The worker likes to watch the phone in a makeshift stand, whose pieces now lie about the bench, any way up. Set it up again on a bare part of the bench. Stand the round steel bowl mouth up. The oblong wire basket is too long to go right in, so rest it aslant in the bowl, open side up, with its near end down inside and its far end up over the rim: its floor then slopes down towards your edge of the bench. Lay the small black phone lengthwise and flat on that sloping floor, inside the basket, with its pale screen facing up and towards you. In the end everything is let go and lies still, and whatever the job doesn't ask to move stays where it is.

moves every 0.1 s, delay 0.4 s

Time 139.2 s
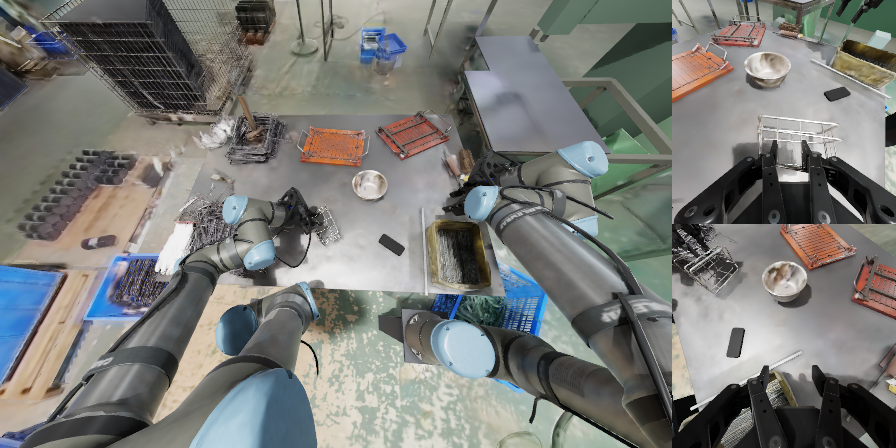C566 R591648336463589525556501583066 L478664330561575526548491413039

L500507500
L500505500500500500519
L500502500500500500519
L500500499500500500519
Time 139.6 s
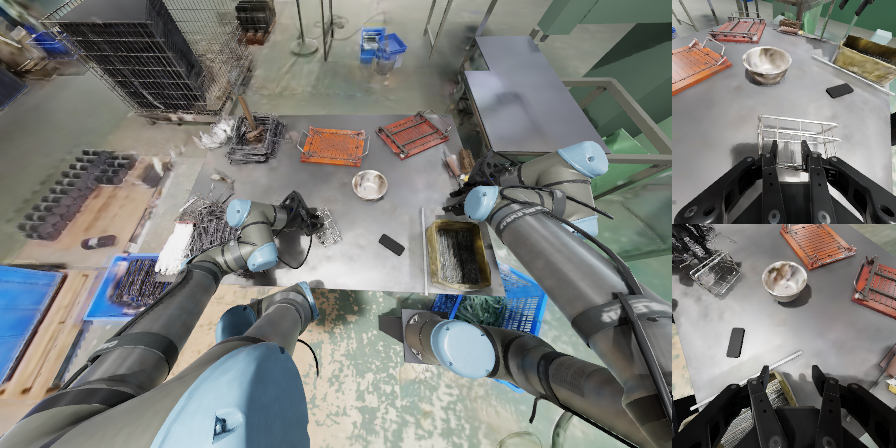C566 R591648336463589525556501583066 L478668330561575526548491413039

L500500499500500500514
hold
hold
hold
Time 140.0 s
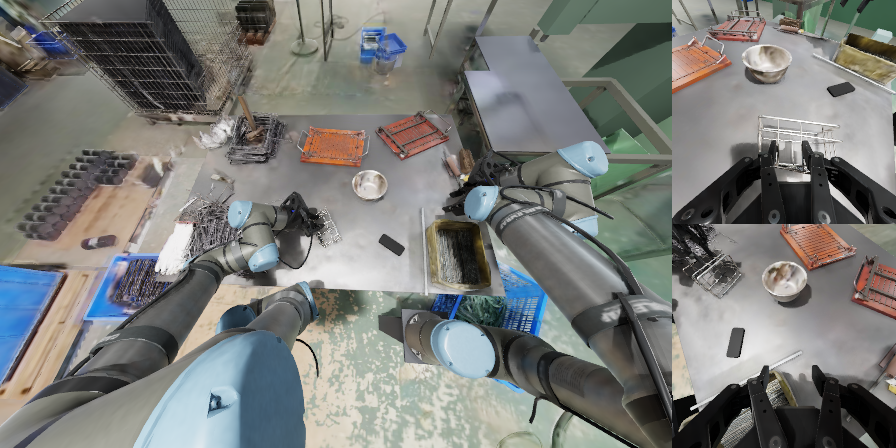C566 R591648336463589525556501583066 L478670330561575526548491413050

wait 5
L496496499
L492491497
L489488497
L490488497
L492487498
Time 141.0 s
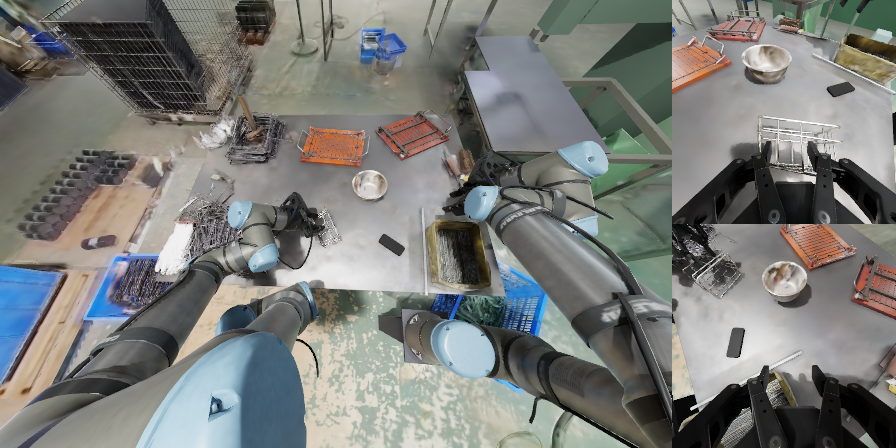C566 R591648336463589525556501583066 L478669330561575526548491413058

L494485498
L495484499
L495484499
L495484499
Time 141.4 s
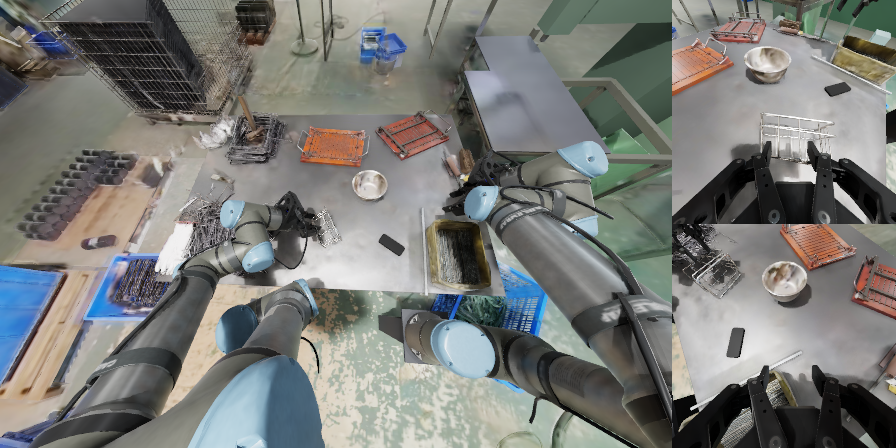C566 R591648336463589525556501583066 L474666328561575526548491413058

L495483499
L495483499
L496486499
L497492500
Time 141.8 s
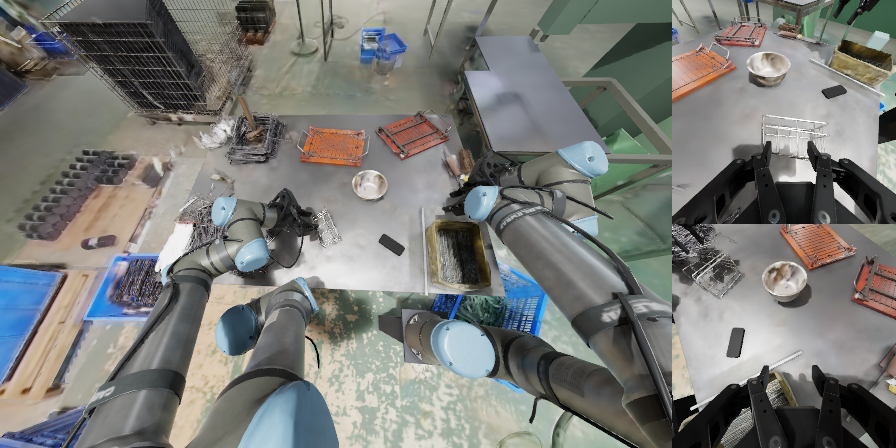C566 R591648336463589525556501583066 L473660328561575526548491413058

L499497500
hold
hold
hold
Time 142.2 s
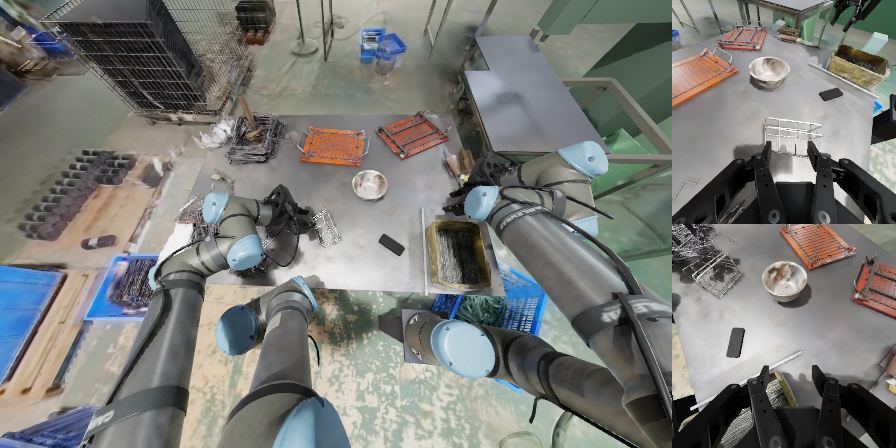C566 R591648336463589525556501583066 L471655327561575526548491413058

hold
R496502499
R485508497496500499500
R468516492492500497500
R454523487488501494500
R445528480487501492500
R442531475486501489500
R443531470488501487500
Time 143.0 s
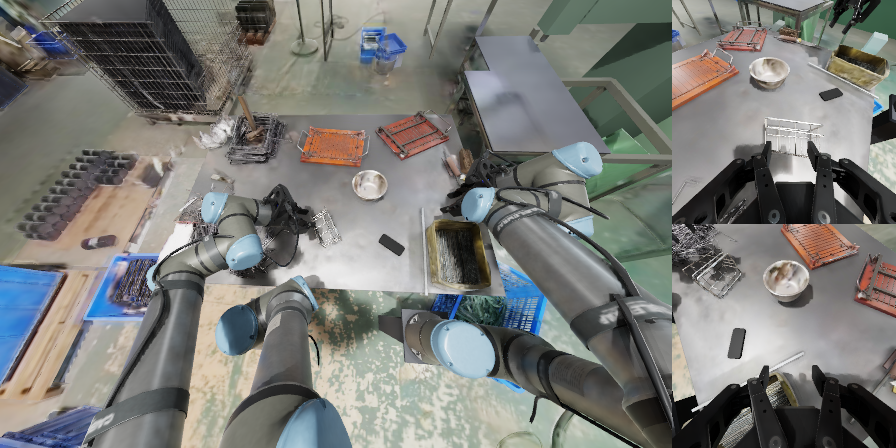C566 R588650336463590522556502583066 L471655327561575526548491413058

R448530468490501485500
R456527468493501485500
R463524470495501486500
R472519474498501487500
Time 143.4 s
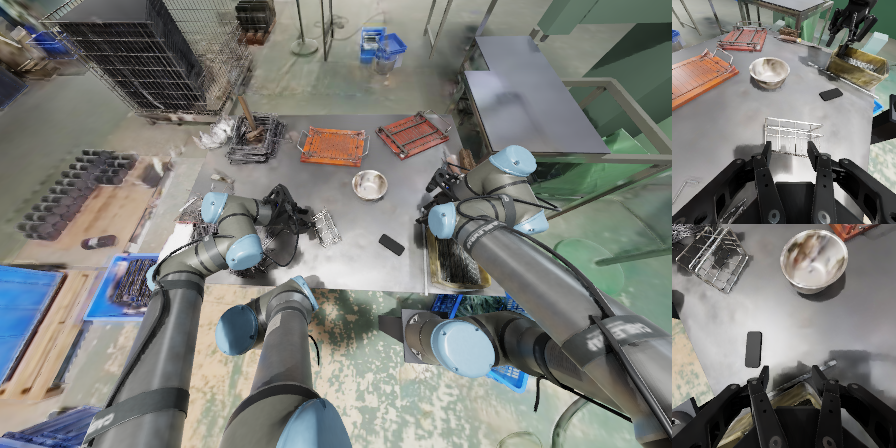C566 R569660328474596507557509581066 L471654327561575526548491413058

R480514480500501490500
R489508488501500493500
R495504495
hold
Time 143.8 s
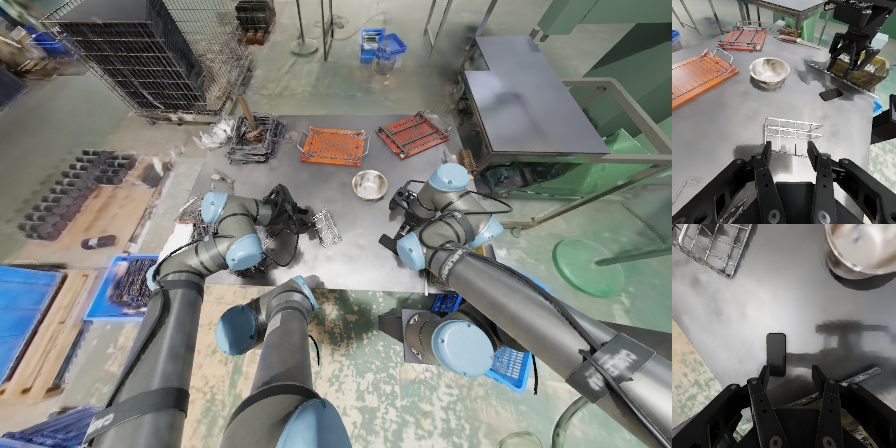C566 R553670317492600499560505580066 L471654327561575526548491413058

hold
hold
hold
R501506499
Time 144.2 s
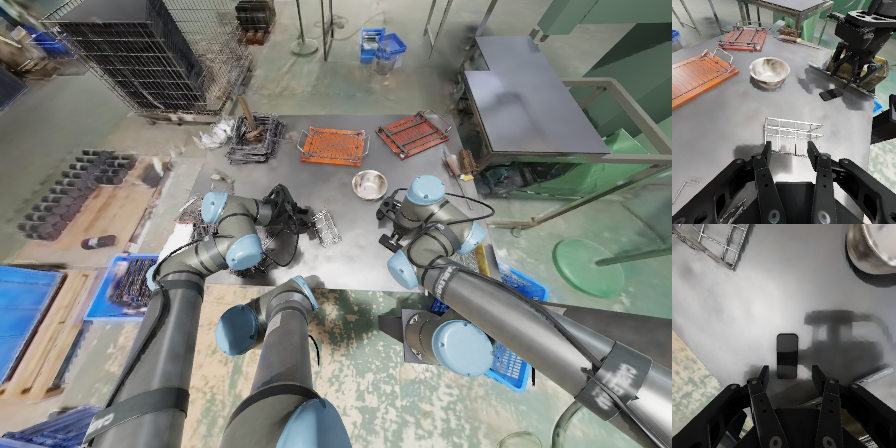C566 R549672313500600500560500580066 L471654327561575526548491413058

R501512498
R501516498500501500500
R500516499
R500516499
R500517498
R500516498500501500500
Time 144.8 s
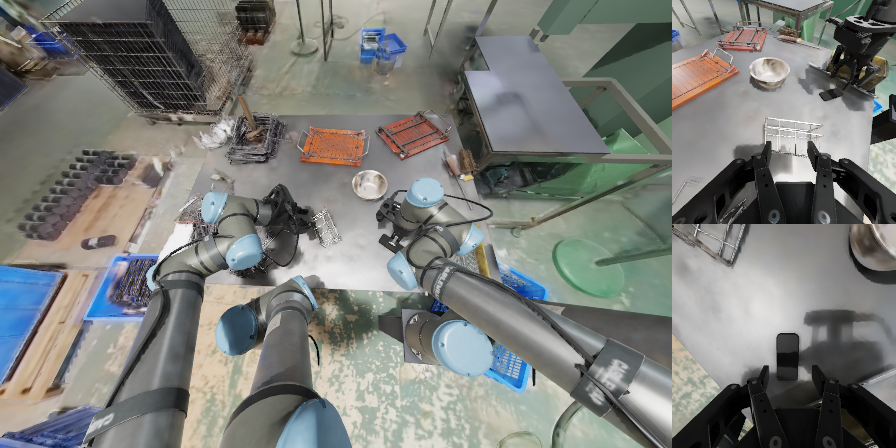C566 R549675312500600500560500580066 L471654327561575526548491413058

R500511499
R500510500
R500511500
R500513499
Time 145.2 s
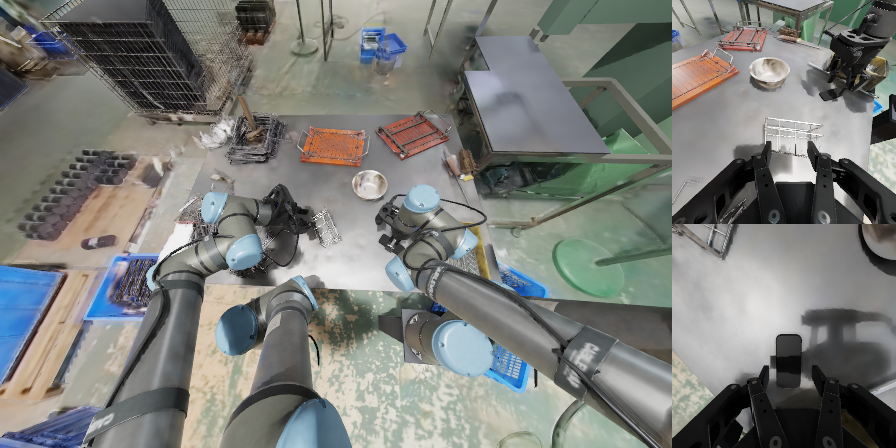C566 R549681312500600500561500579066 L471654327561575526548491413058

R500510499
R500507500
R500505500
R500503500500500500460
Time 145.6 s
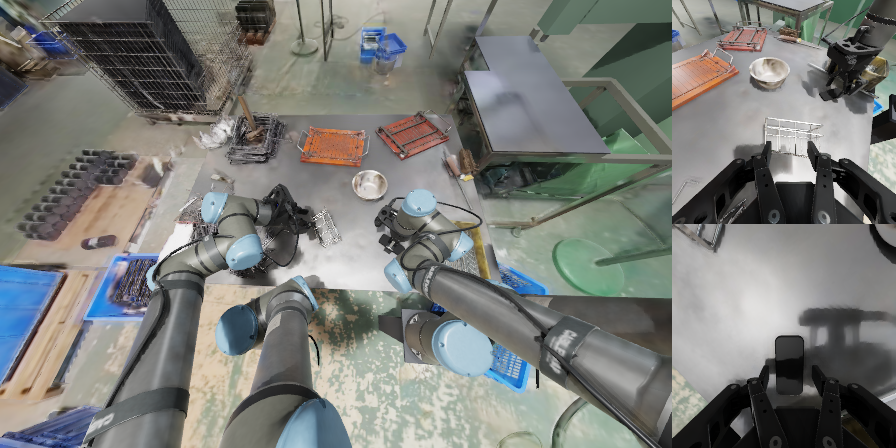C566 R549685312500600500562500579066 L471654327561575526548491413058

R501501500500500500460
R500500500500500500460
R500500500500500500460
R500500500500500500460
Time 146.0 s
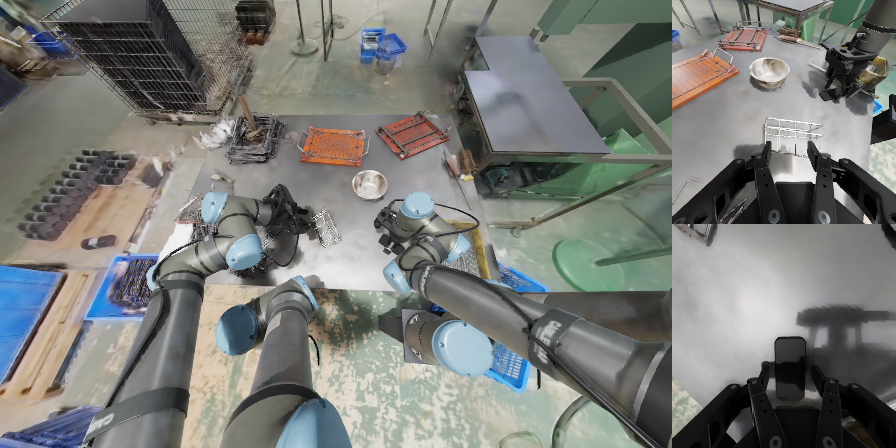C566 R549688311500600500562500579065 L471654327561575526548491413058

R500500500500500500460
R500500500500500500460
hold
hold
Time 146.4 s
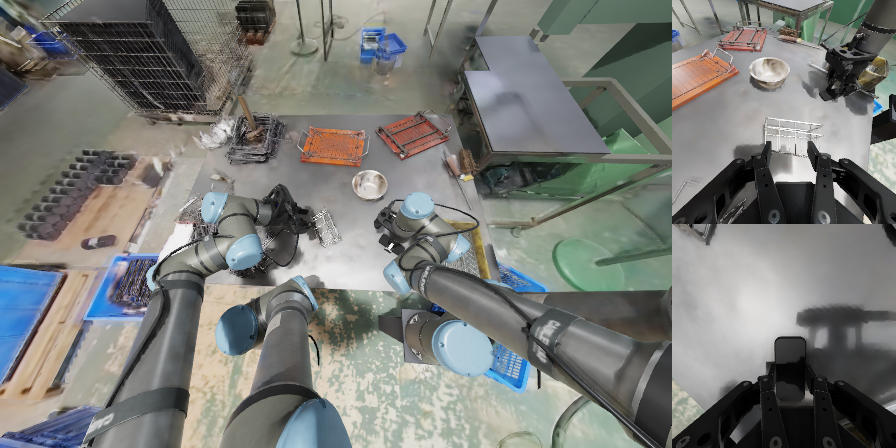C566 R549688311500600500562500579045 L471654327561575526548491413058

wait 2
R500494500
R500488500
R500483501
R500482501
R500482501
R500488501
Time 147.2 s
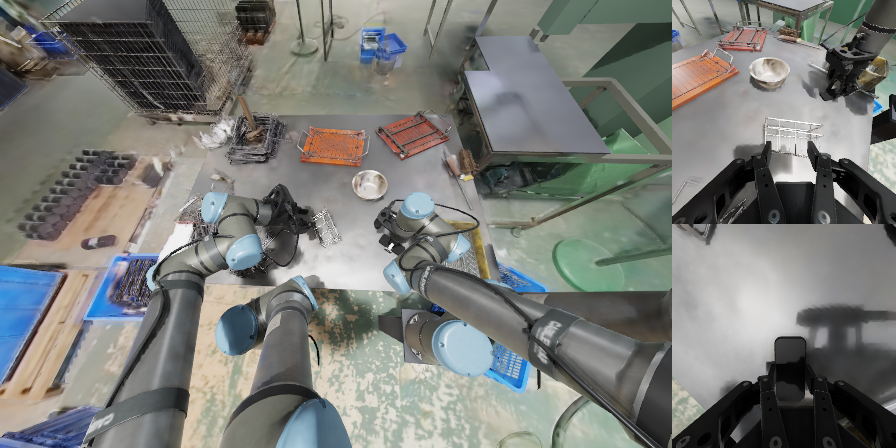C566 R549687311501600500562500579045 L471654327561575526548491413058

R499495501
hold
hold
R500499500499500500490
